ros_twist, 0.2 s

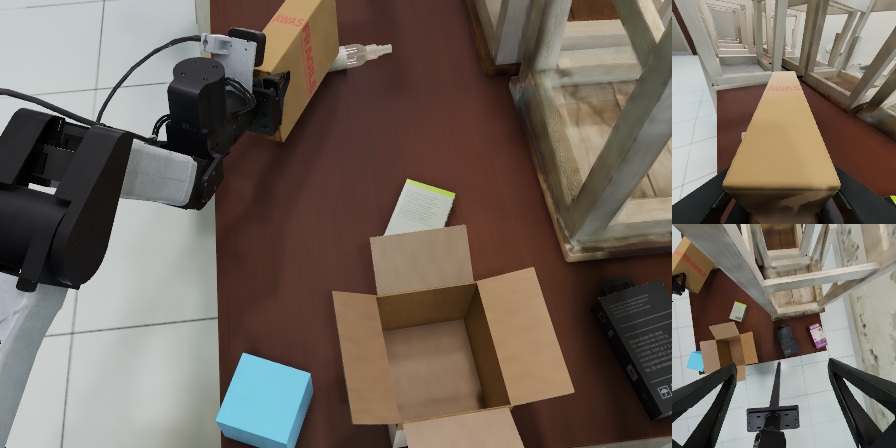R 278 -360 496, 48 0 -88, -1 -100 0, 98. L 645 109 151, 89 -36 -28, -35 -93 11, 46. Camera 0 -4 850, 51 2 -86, 1 -100 -1

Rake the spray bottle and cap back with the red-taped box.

right_twist: {linear: {x: 0.000, y: 0.000, z: 0.000}, angular: {x: 0.00, y: 0.00, z: 0.00}}
right_gripper: {position: 0.098}
left_twist: {linear: {x: 0.037, y: 0.015, z: 0.174}, angular: {x: -0.14, y: -0.39, z: 0.11}}
left_gripper: {position: 0.000}
